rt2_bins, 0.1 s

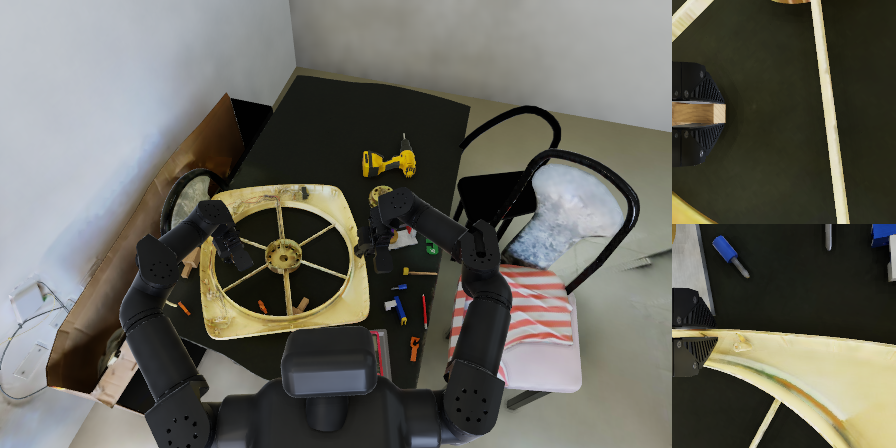R 551 -118 58, 20 13 -97, -9 99 11, 7. L 579 325 26, 23 13 -96, -49 87 0, 18. Camera -105 -22 1185, 57 -1 -82, -4 -100 -2

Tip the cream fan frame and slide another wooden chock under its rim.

0 128 128 128 128 128 128 255 129 129 128 128 128 128 255
